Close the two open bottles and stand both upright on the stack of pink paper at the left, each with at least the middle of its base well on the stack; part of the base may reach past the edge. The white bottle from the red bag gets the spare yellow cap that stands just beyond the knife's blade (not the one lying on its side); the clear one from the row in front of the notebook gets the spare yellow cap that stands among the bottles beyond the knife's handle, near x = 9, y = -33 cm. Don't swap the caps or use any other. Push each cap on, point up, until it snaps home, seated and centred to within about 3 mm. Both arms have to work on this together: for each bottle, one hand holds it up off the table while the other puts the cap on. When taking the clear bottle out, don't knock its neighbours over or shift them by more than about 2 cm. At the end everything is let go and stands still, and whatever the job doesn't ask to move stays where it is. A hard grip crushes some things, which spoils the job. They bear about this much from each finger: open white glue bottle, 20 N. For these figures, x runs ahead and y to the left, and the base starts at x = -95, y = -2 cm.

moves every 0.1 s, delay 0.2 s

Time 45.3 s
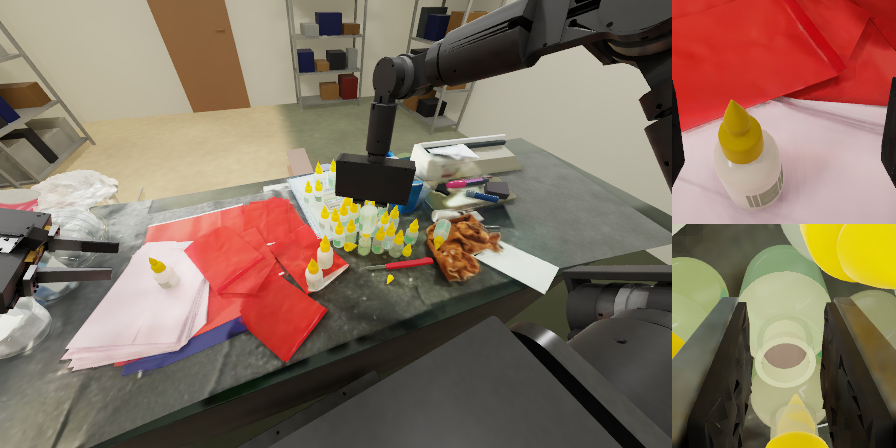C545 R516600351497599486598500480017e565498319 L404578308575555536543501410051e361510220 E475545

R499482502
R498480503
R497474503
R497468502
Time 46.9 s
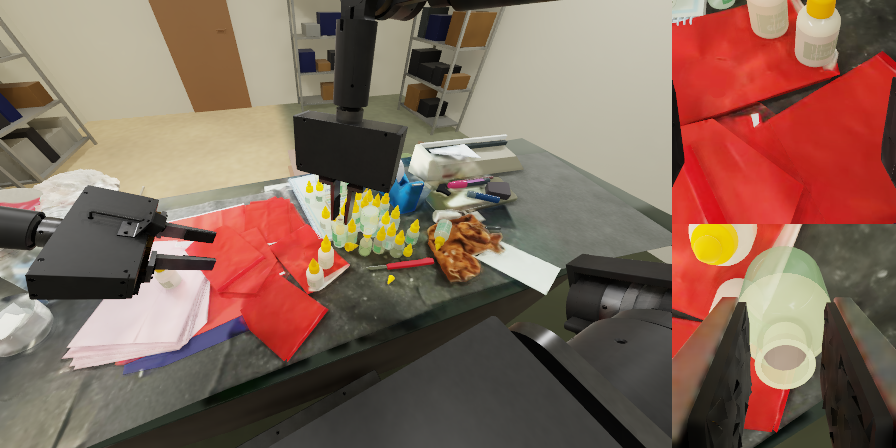C545 R501571324495599487589499454017e560487297 L452573311579555529534501406051e379501230 E475545

R503498488501504500500 L551496502500503500500
R501499498 L551496502500503501500
L547496502500503501500
L544496502500503500500
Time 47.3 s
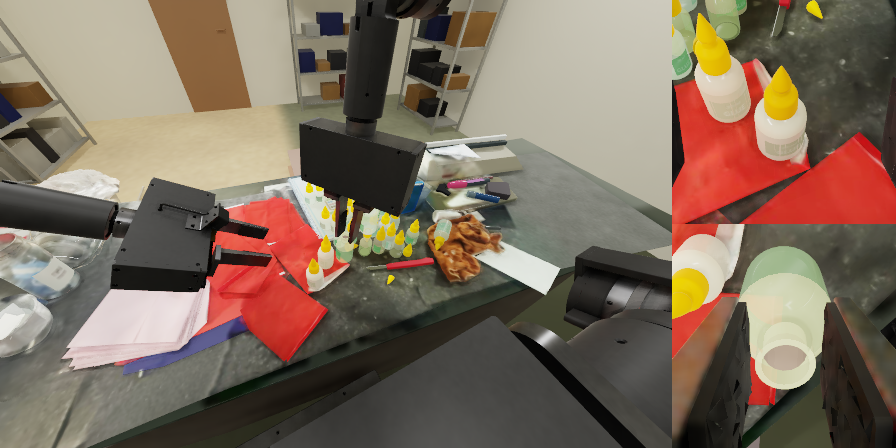C545 R502570317493599488585500448017e564484289 L475572312580555525530500404051e391500236 E475545

L534498501
L524499500500502500500
L511499500
L502500500
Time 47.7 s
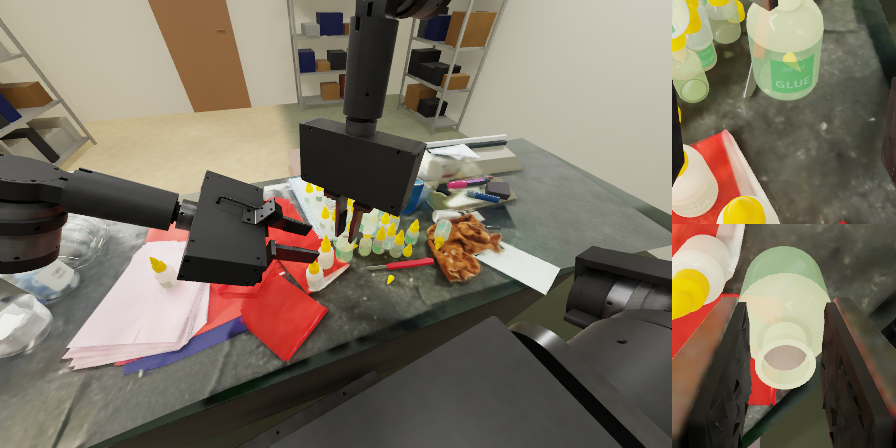C545 R502570317493599488585500448017e564484289 L490570314580555523527501404051e400500240 E475545

hold
hold
L508507502500500500495
L516513503500500500495
L519516503
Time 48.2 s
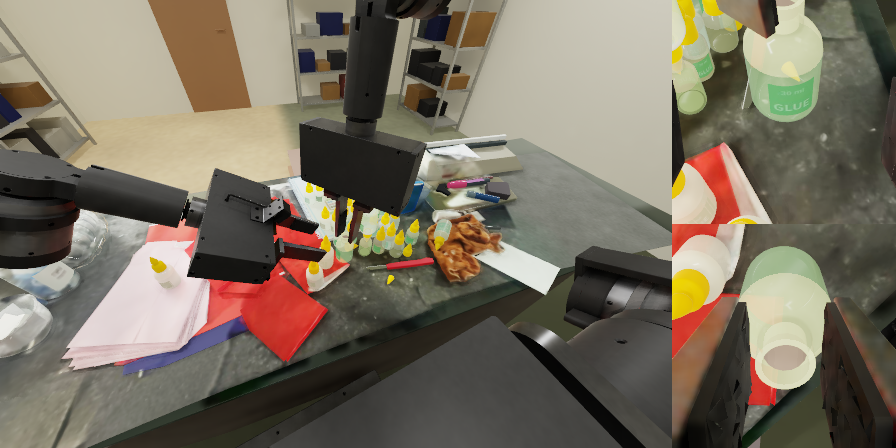C545 R502570317493599488585500448017e564484289 L492571314580555522526501403049e402502241 E475545

L518516504
L515512504
L512509503
L510508502
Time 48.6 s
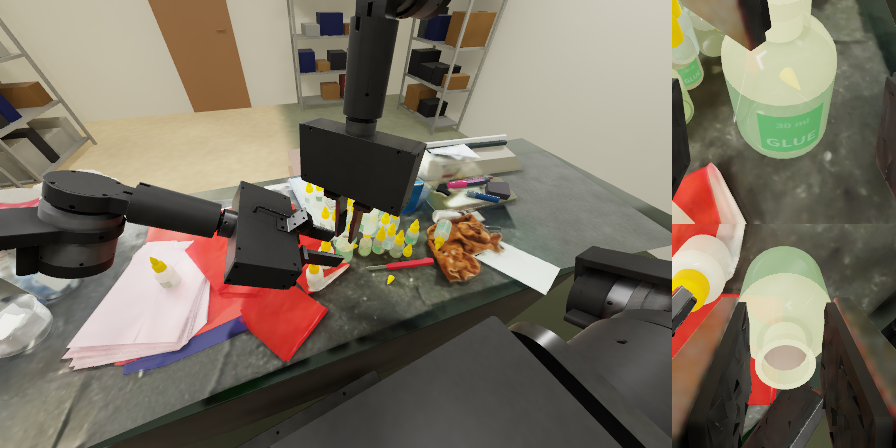C545 R502570317493599488585500448017e564484289 L499577315580555522526500403048e406505245 E475545

L510507502
L506504502500500500495
L501501500500500500495e496503502
L500500500500500500491e495502501
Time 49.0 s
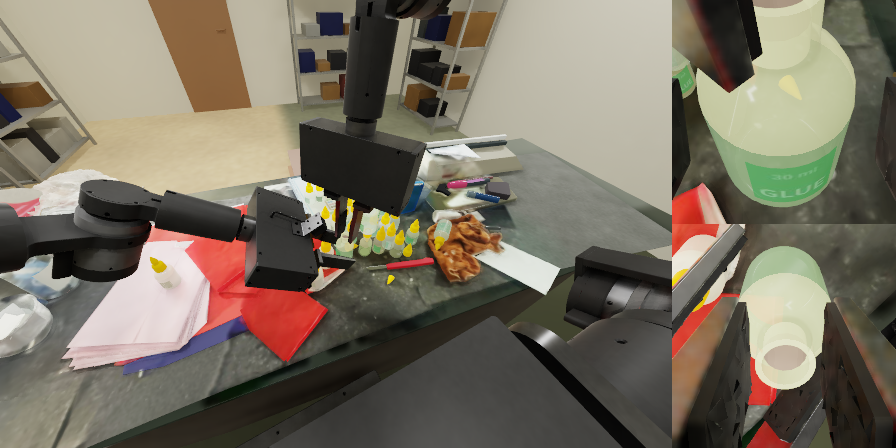C545 R502570317493599488585500448017e564484289 L503580316580555522526500403046e408507248 E475545

L500500501500500500491
L500500500500500500491
L500500500500500500491
L500500500500500500491
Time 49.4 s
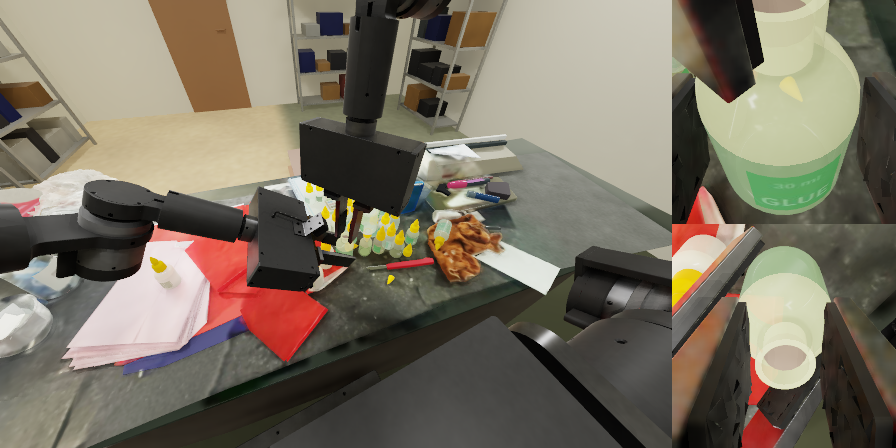C545 R502570317493599488585500448017e564484289 L503580316580555522526501403034e408508248 E475545

L500500500500500500493
L500500500500500500494
L500500500500500500495
L500500500500500500495
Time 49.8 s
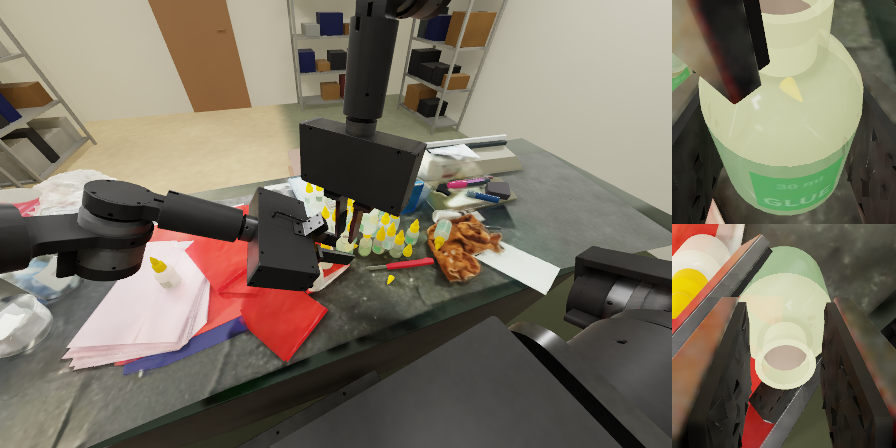C545 R502570317493599488585499448017e564484289 L503580316580555522526500403030e408508248 E475545

L500500500500500500505
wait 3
R500500500500500500514
R500500500500500500510
hold
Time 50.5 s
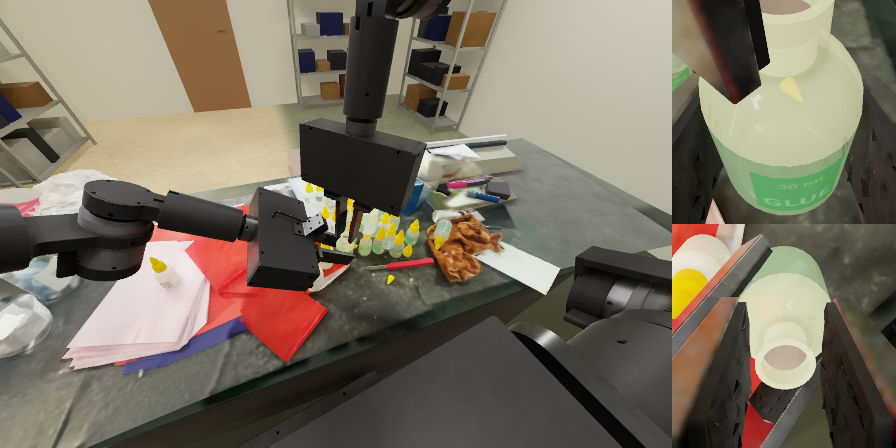C545 R502570317493599488585499448026e564484289 L503580316580555522526500403030e408508248 E475545

hold
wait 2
R500494500
R500487500
R509486504
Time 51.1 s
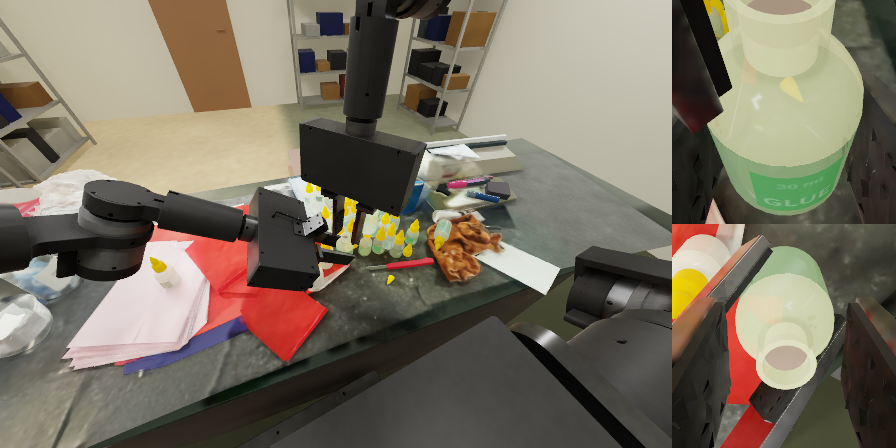C545 R502569317493599488585499448027e564484289 L503580316580555522526500403030e408508248 E475545

R519487507
R532495514
R543504519
R537508517500506500500
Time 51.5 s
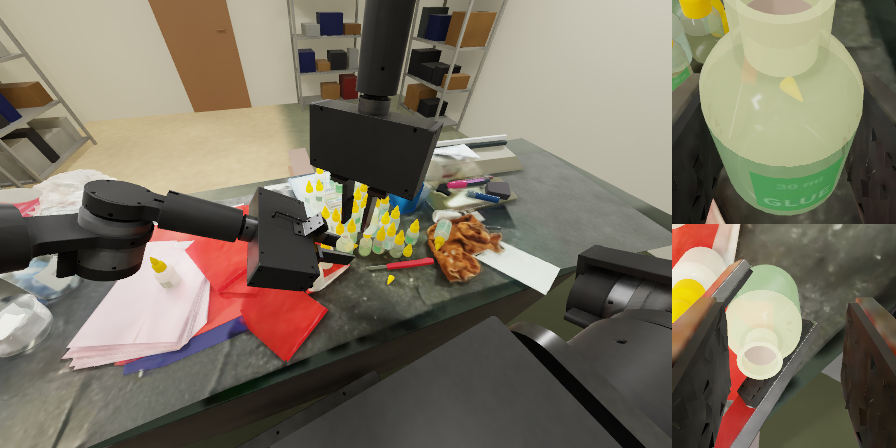C545 R510565321494599488585499448027e569483290 L503580316580555522526500403030e408508248 E475545

R527510514500511499500
R520510511501514499500
R516509509501516499500
R514511508501516498500
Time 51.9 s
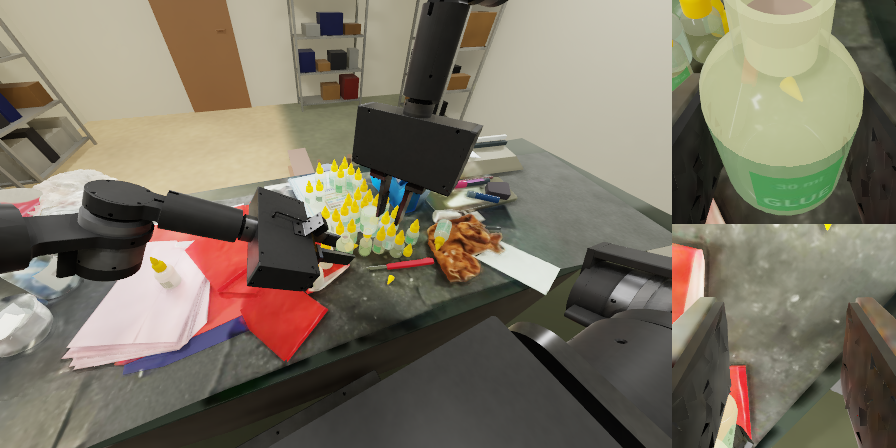C545 R524569327494599490577498436027e577482290 L503580316580555522526500403030e408508248 E475545

R513512508501517498500
R513512508501517498500
R513513508501517498500
R513513508501517498500
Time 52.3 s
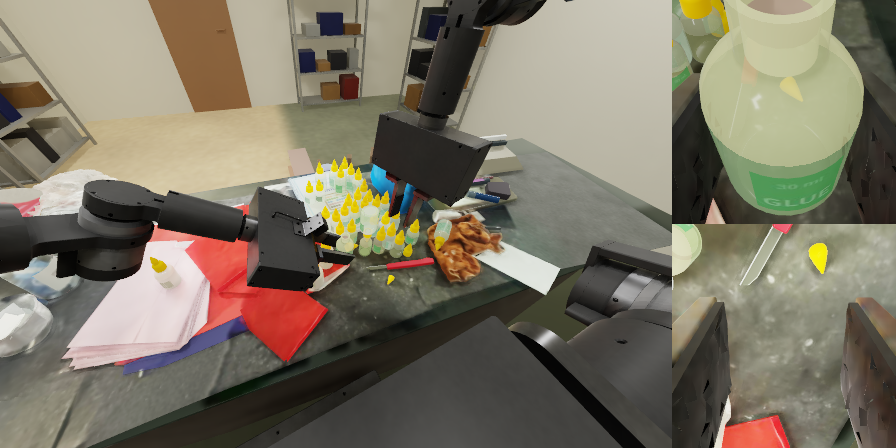C545 R530574331494600493558498418027e578481288 L503580316580555522526500403030e408508248 E475545

R514512508501517498500
R513512508501517498507
R513513509501517498507
R513513509501517498500
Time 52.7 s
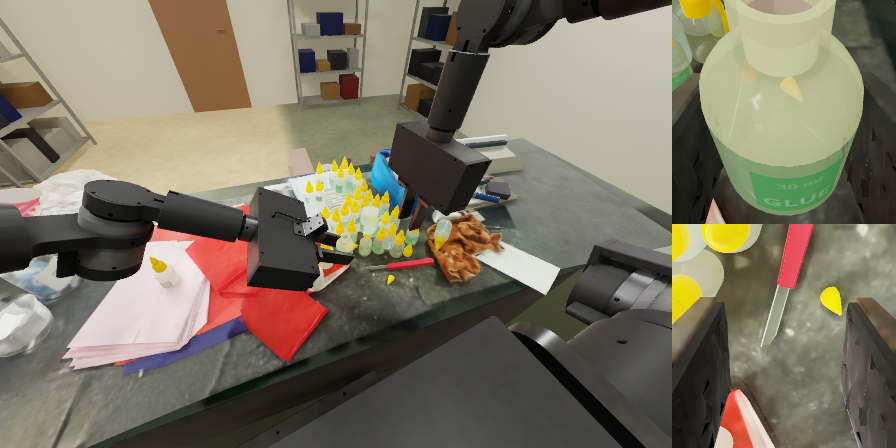C545 R535580335496600496534498406031e577481287 L503580316580555522526500403030e408508248 E475545

R513513508501517498500
R513512507501516498500
R512511507501514498500
R508508506501511499500
